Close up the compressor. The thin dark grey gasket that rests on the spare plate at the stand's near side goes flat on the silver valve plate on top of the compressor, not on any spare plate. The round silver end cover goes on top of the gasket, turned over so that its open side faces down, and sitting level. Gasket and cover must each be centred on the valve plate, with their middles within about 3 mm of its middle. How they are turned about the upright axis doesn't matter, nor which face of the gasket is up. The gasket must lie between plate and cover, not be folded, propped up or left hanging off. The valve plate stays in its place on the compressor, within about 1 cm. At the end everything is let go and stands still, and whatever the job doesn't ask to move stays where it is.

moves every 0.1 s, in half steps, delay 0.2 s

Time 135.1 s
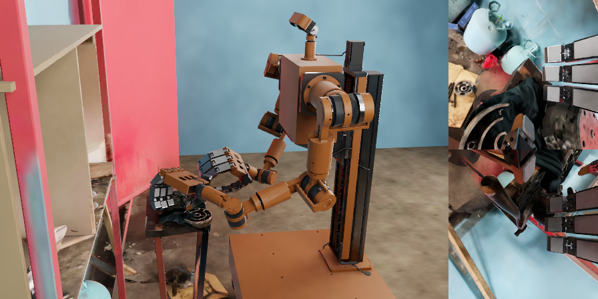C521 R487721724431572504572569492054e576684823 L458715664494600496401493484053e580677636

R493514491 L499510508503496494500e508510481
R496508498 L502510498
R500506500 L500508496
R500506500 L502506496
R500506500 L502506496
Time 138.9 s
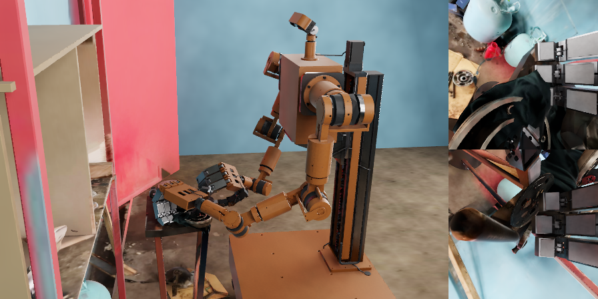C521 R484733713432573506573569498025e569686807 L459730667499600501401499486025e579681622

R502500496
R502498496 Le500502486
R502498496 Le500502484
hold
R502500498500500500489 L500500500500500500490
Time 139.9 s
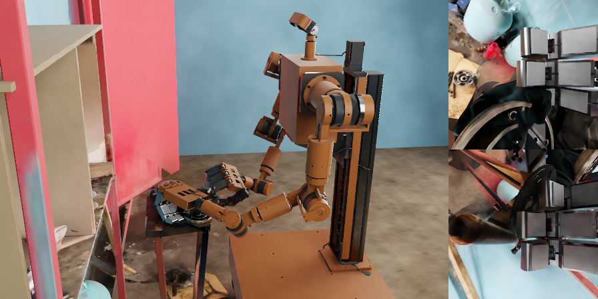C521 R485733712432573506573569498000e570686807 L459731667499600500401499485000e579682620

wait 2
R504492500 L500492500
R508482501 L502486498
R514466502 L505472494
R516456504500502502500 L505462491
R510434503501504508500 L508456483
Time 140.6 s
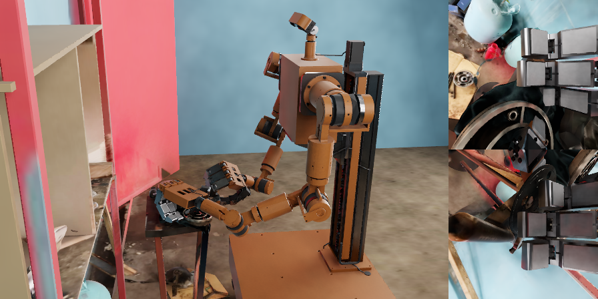C521 R486730712432573505573568498000e571686810 L459728667499600500401499485000e580682619

R502418502501504512500e507494547 L509452475
R490412497501504512500e489494541 L512446467
R483418492501504510500 L513444459
R468426480501504510500 L513442453
R457436471501504508500 L516440449
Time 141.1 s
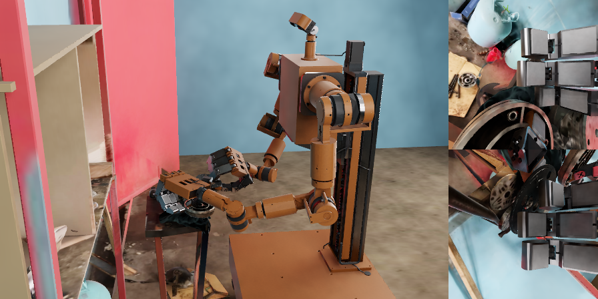C521 R487711711426567508567574496000e574685819 L462715661499600501401499486000e585684612

R462458478e460500494 L512458461
R474476483e462498500 L507476477
R480488484 L506482483
R479486486 L506480483
R479486486 L504480482
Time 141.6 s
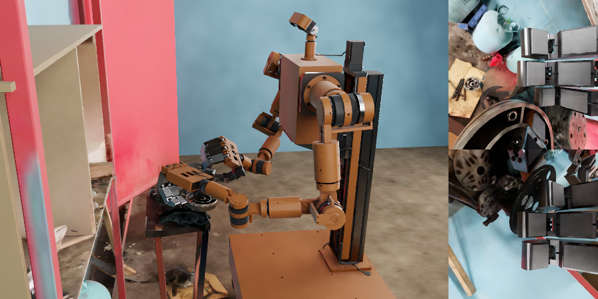C521 R479698706423563510563577495000e568685818 L464704652499600500401499486000e588684600

R479486486 L504482482
R485488488 L504486486
R485490488 L503488488
R483492488 L503488488
R481492488 L503488488
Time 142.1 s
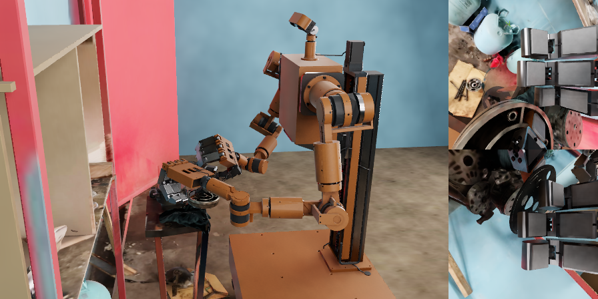C521 R474695703423563510563578495000e564685815 L466700648499600500401499486000e589684596

R485494490 L503488490
R487492491 L503490492
R487494491 L503492492
R489494493 L503492492
R491496493 L503492492
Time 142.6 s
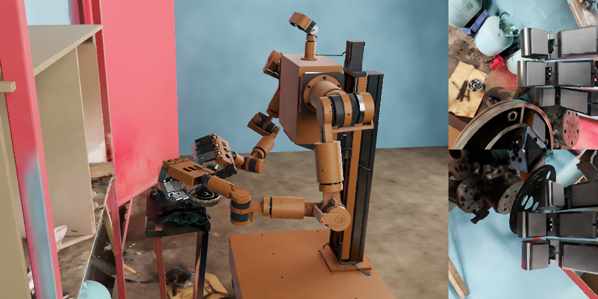C521 R470694700423563510563578495000e561685813 L467697646499600500401499486000e589683592

R491496493 L503494494
R491496495 L503494494
R492496495 L500494496
R494496495 L500496496
R494498495 L500496496
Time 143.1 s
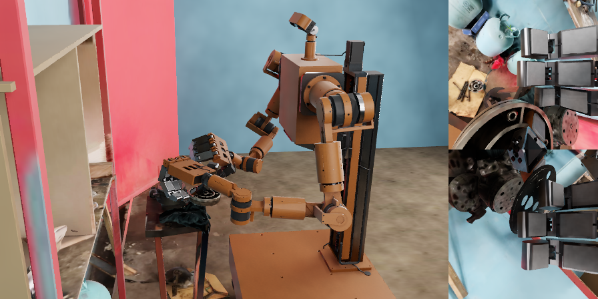C521 R468692699423563510563578495000e559685811 L467695644499600500401499486000e590683590

R494498497 L502496496
R496498498 L502496498
R496498498 L500496498
R496498498
R496498498 L502498498
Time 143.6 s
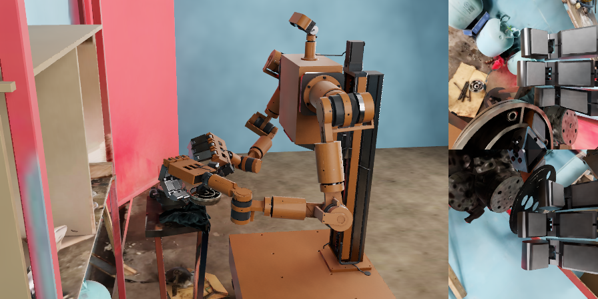C521 R467692698423563510563578495000e558685810 L468695643499600500401499486000e590683589

R496498498 L502496498
R496498496 L500496498
R496500498 L500498498
R496498498 L500498498
R494498497 L500498498
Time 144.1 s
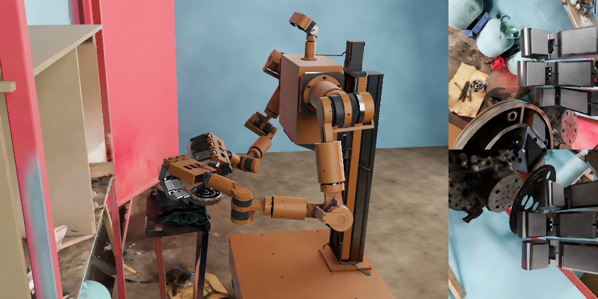C521 R466691697423563510563578495000e557685809 L468694643499600500401499486000e590683589

R496498498 L502496498
R496498498 L502496498
R496498498 L500498498
hold
hold
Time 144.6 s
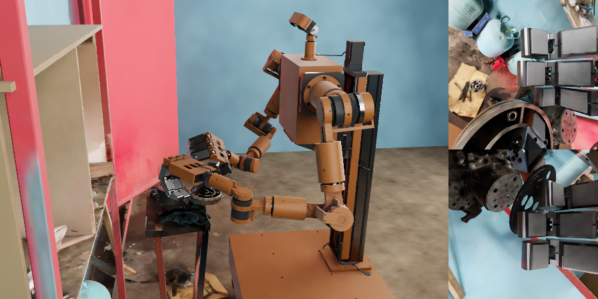C521 R465691696423563510563578495000e557685809 L468693642499600500401499486000e590683588

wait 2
R496512498498500498500 L500496500506500497500
R494524495498500496500 L500492500513500493500
R496520498 L498492500511500493500
R496518498498500496500 L498492500509500493500
R494522495497500494500 L498492500511500493500
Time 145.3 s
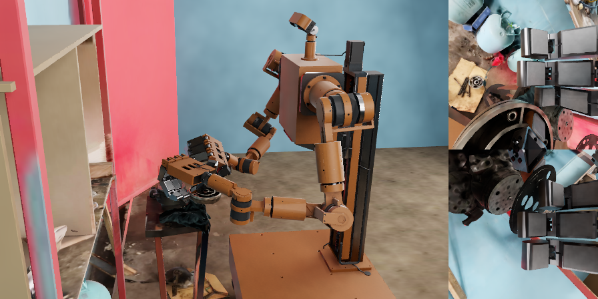C521 R464694696424564510564576494000e556685807 L468692642502600506401503486000e589683588

R492526495497500494500 L498492500515500494500
R492526495 L498492502515500494500
R494522497498500496500 L498492502511500493500
R496522498499500494500 L498492500513500493500
R494526497499500494500 L498490500515500492500
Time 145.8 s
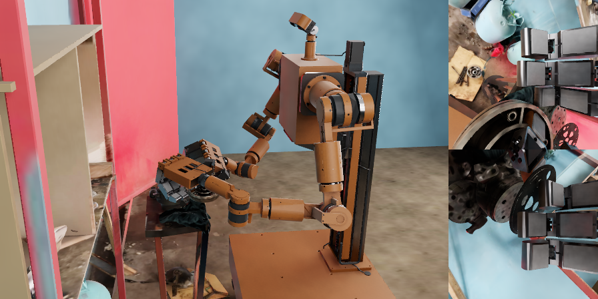C521 R462700695427568509568573493000e555684804 L467690642509598516401511487000e588682587

R492526495498500496500 L498490500515500490500
R492524495498500496500 L498490502515500492500
R496516498e508500483 L498494502511500495500
R496516500498500498500e508500481 L498488502517500492500
R492522499 L498482502526500485500
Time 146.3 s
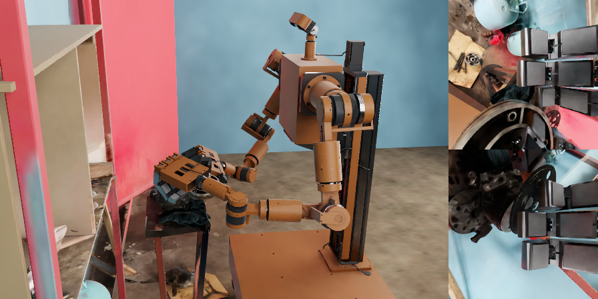C521 R460706694431572508571570492000e554684801 L467688642516595528403520489000e586682587

R494516499 L498488500519500490500
R496500500500500500514 L496488500519500490500
R496492500500500500513 L496482502528500483500
R498490500500500500524 L496478504532498481500
R498490500500500500516 L496480504532498481500
